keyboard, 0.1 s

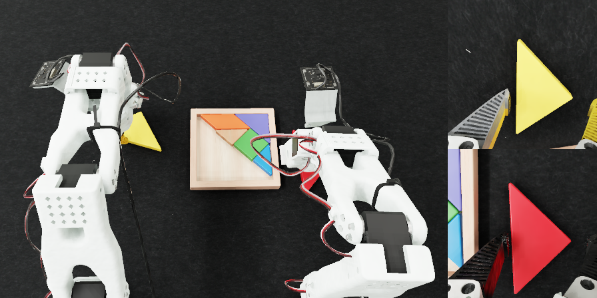R 135 526 239, -1 95 30, 99 -2 10, 55. L -116 515 276, -1 100 0, 29 1 96, 56. Camera 540, 3 90 43, 100 -3 0

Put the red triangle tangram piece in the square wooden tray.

R> r6 w1 i1 x2
